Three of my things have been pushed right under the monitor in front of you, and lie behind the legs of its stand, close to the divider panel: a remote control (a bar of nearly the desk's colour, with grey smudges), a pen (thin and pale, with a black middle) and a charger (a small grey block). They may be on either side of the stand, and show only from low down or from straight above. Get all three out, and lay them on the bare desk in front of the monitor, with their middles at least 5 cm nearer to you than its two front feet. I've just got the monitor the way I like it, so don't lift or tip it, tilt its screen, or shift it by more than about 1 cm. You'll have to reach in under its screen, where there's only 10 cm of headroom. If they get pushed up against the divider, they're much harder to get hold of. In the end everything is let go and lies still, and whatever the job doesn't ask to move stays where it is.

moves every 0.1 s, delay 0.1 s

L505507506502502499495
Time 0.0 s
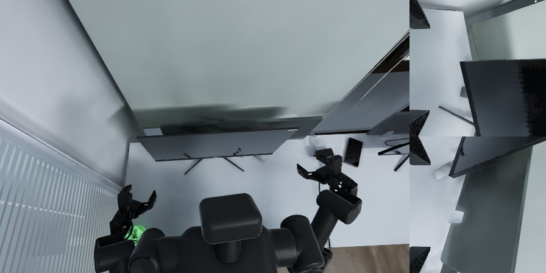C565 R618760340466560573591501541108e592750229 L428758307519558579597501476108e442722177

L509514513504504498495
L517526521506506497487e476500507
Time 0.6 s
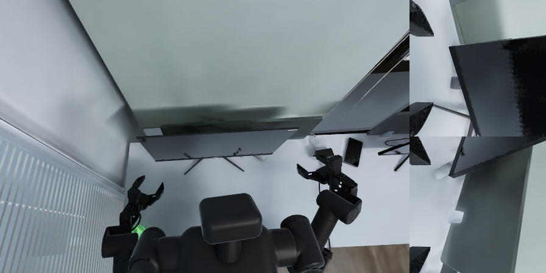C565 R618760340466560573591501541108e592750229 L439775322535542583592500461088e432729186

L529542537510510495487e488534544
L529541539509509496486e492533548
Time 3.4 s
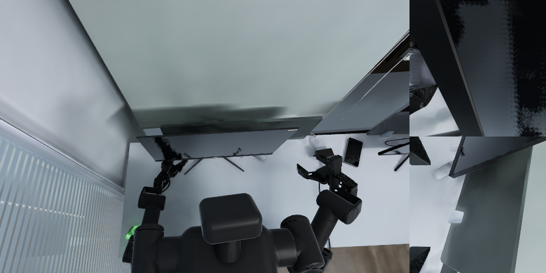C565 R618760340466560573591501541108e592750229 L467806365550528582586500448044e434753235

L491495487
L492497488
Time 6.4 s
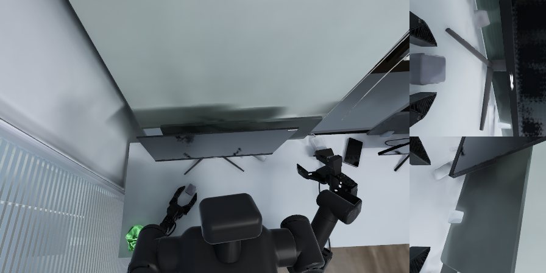C565 R618760340466560573591501541108e592750229 L478807311549527583586500449071e434738195

hold
hold
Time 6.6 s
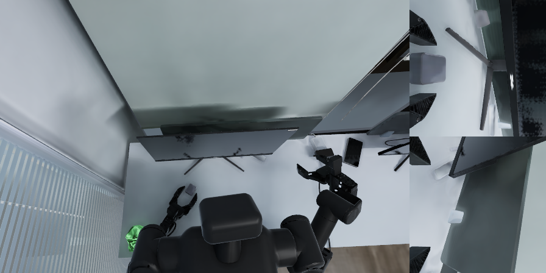C565 R618760340466560573591501541108e592750229 L478807311549528583586500449072e433738195

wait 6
R494510502501496501494 L497490494
R488521504501491501494 L493481488
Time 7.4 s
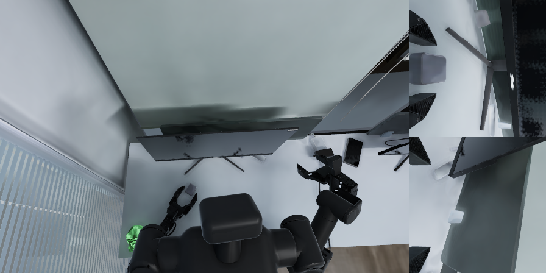C565 R617760341464559572590501544108e592750229 L478805311549527583586500449072e433737194

R480540505501485502482 L489468477
R473551506502481503484e512494493 L487458470
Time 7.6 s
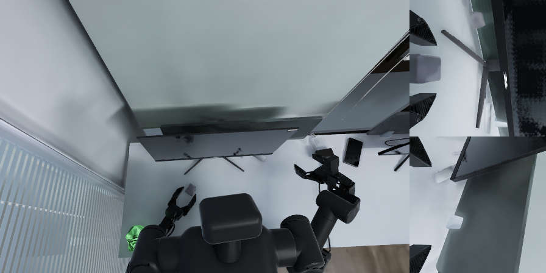C565 R613767342456557569585500553101e592750229 L476799308549527583586500449072e430731189

R470560506502479504475e520492500 L489454466
R470563505501477502481 L492457466
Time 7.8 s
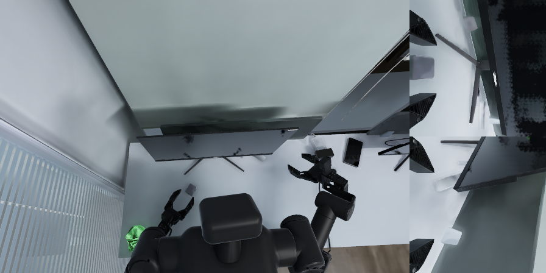C565 R606778344445554563575501566087e595749229 L474789301549527583586501449072e427723183

R471559506501478503476 L495469473
R472553508502480503483 L497479481
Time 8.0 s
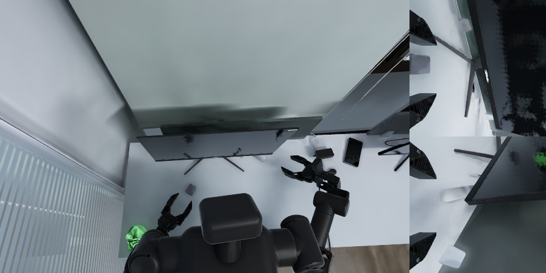C565 R600791345434553554563501577073e599748234 L473782295549527583586500449072e425715179

R480538507502486502485 L498490491
R486525506501490502492 L499497497
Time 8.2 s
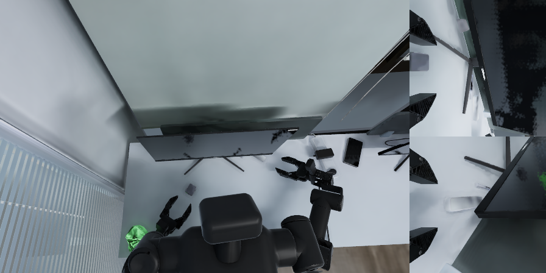C565 R595800346428551547554500584062e601748240 L472780293549527583586500449072e425712177

R494510504500495501500
R498502503
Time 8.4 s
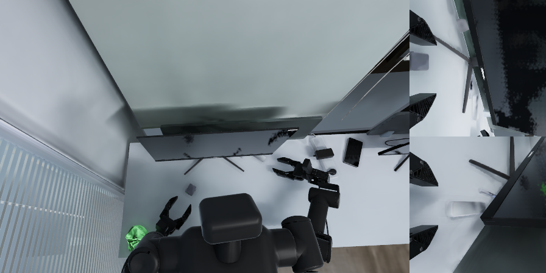C565 R594802347425550544551501586058e601747244 L472780293549527583586500449072e425711177

R500500501
hold
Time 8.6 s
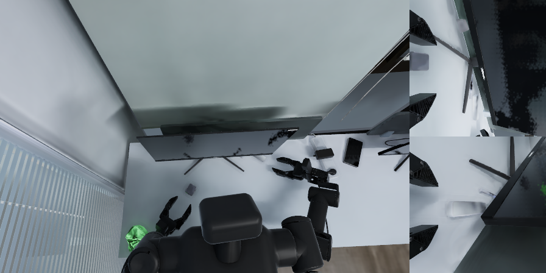C565 R594802347425550544551501586058e601747245 L472780293549527583586500449072e425711177

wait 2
R492503505
R484507510
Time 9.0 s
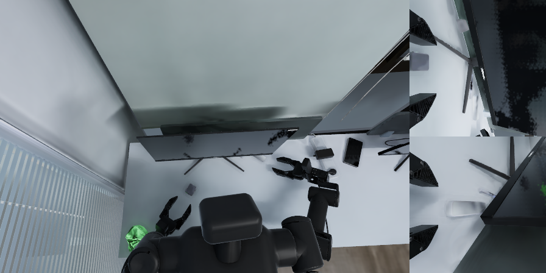C565 R593803348425550543551501586058e601748245 L472780293549528583586500449072e425711177

R475509514
R472509515
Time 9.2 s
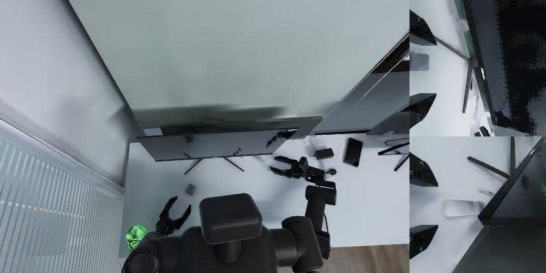C565 R589805350426551543551500586058e599748247 L472780293549528583586500449072e425711177

R473506515
R476503514
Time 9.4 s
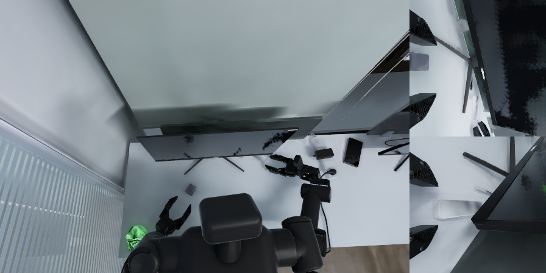C565 R583806353425551543551501586058e597749248 L472780293549528583586500449072e425711177

R478502513e498501506
R478501512e499500505
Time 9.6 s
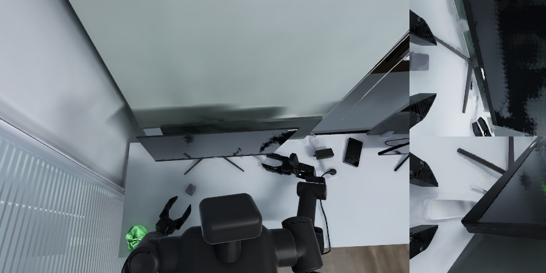C565 R579807356425550544551501586058e596750250 L472780293549528583586500449072e425711177

R481501509
R484500509
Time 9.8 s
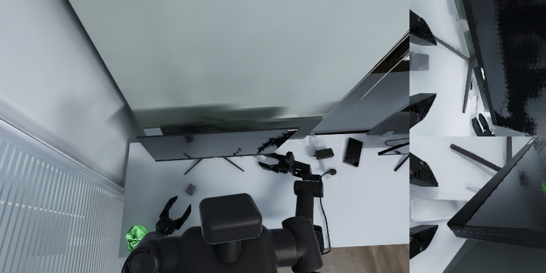C565 R575807358425550543551501586058e595750250 L472780293549528583586500449072e425711177

R490500506501499500460
R496500503501499500460
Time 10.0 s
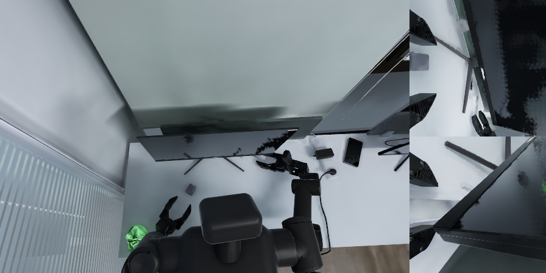C565 R573807359425550543550500587049e595750251 L472780293549528583586500449072e425711177

R500501501500500500460
R500500500500500500469
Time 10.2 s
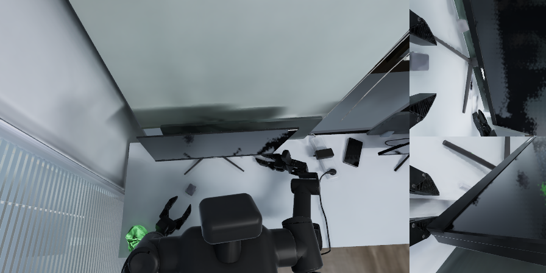C565 R573807360425550543550500587033e595750252 L472780293549528583586500449072e425711177

R500500500500500500469
R500500500500500500469
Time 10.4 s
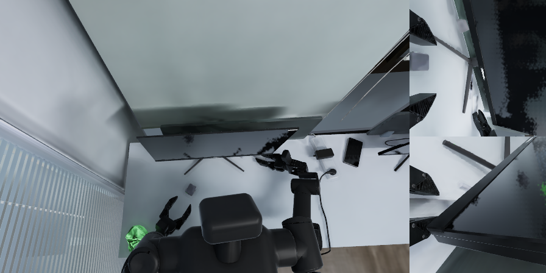C565 R573807360425550543550500587033e595750252 L472780293549528583586500449072e425711177

R505498497
R511495494
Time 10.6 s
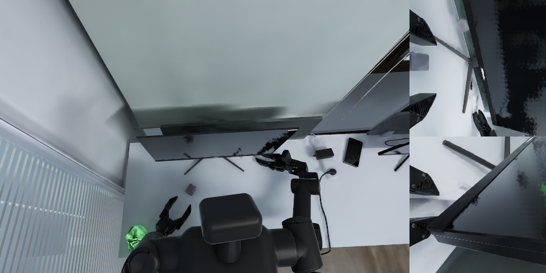C565 R573807359425550543550500587033e595750251 L472780293549528583586500449072e425711177

R513493493
R512493494e512496491
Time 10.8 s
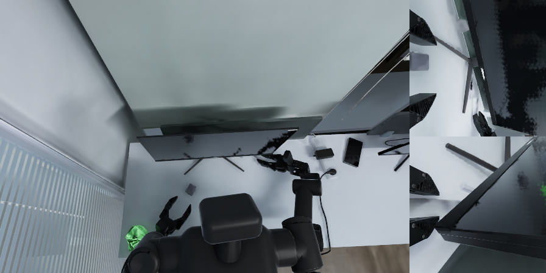C565 R576806358425550543550500587033e596749250 L472780293549528583586500449072e425711177

R507496496e509496494
R503500498
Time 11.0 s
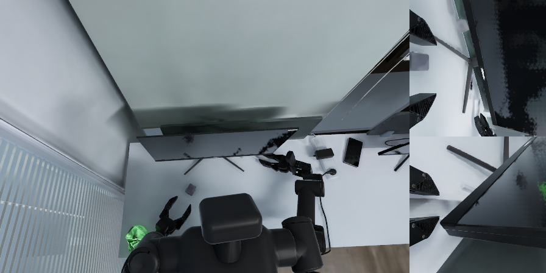C565 R578805357425550543550500587033e598749249 L472780293549528583586500449072e425711177

hold
hold
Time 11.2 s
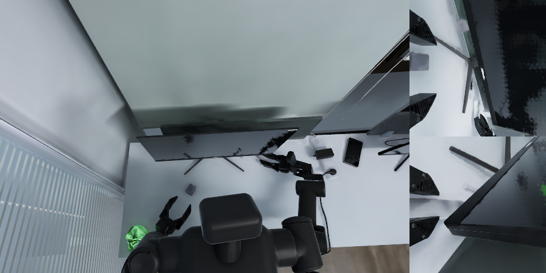C565 R578805357425550543550500587033e599749249 L472780293549528583586500449072e425711177

hold
R506491496
R513483492
R501481478
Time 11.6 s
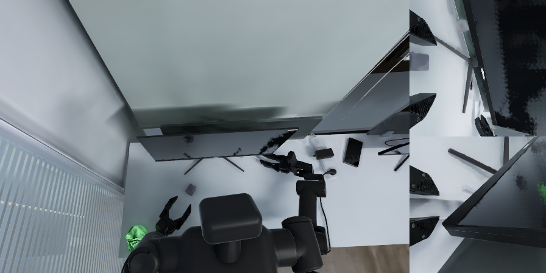C565 R580802355424550543550501587033e599748246 L472780293549528583586500449072e425711177

R483483465
R462493457
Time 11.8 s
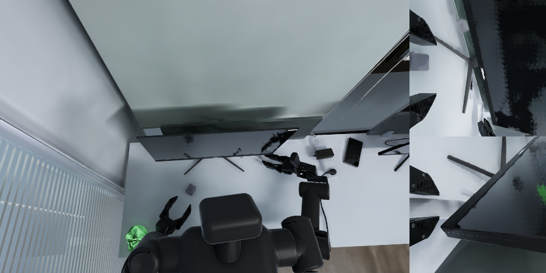C565 R577798349425550543550500587033e598749239 L472780293549528583586500449072e425711177

R454500457
R449502455e489492449
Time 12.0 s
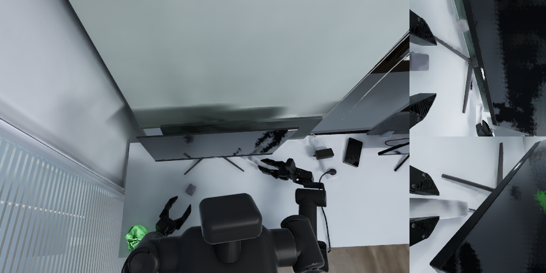C565 R568797341425550544550500587033e595748229 L472780293549528583586500449072e425711177

R448501455e495487451
R448503453
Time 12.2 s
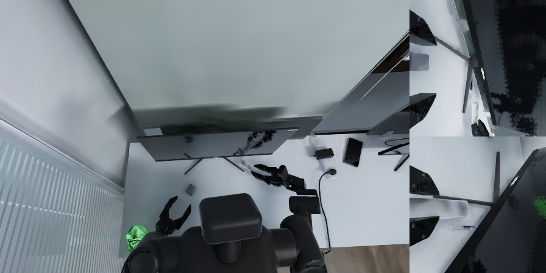C565 R558797333425550544551499586033e592747219 L472780293549528583586500449072e425711177

R447503454
R449503457e496482463
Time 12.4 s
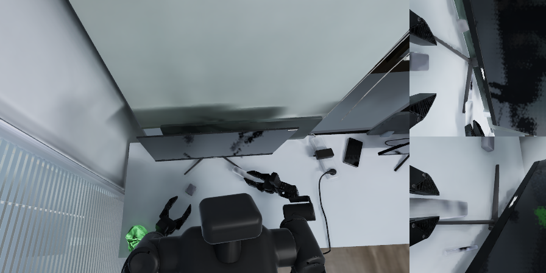C565 R547798325425550544550499587033e590744211 L472780293549528583586500449072e425711177

R450503458e503479467
R464513466
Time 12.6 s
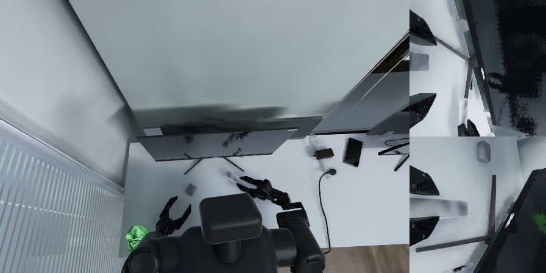C565 R538798317426550544551499586033e589741205 L472780293549528583586500449072e425711177

R476520478
R491522491e514498505
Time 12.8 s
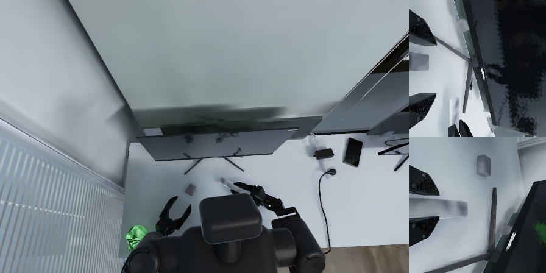C565 R533802313425550543550500587033e590739203 L472780293549528583586500449072e425711177

R496519496e520498510
R500511498499499499530
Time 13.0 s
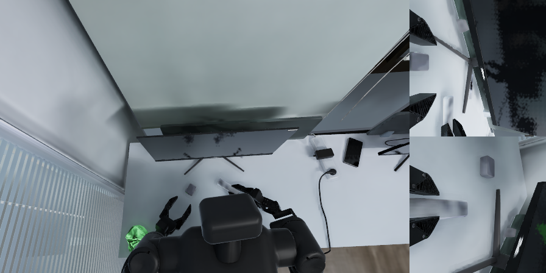C565 R532806312425550543550500586033e592739204 L472780293549528583586500449072e425711177

R498503499500500500530
R500500500500500500526
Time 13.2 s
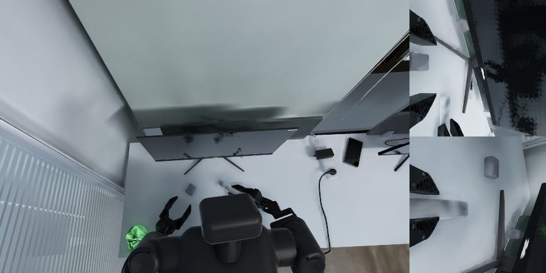C565 R532807312425550543550500586051e593739204 L472780293549528583586500449072e425711177

R500500500500500500511
hold
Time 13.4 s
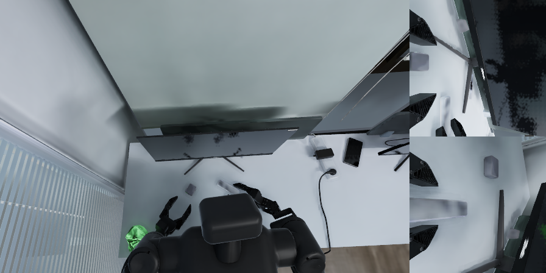C565 R532807312425550543550500586061e593739204 L472780293549528583586500449072e425711177

hold
hold
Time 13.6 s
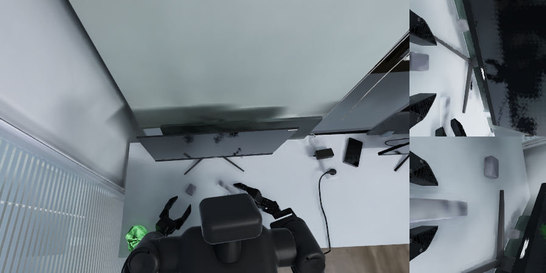C565 R532807312425550543550500586061e594739204 L472780293549528583586500449072e425711177

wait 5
R506491496
R511482493
R523477503501501501500
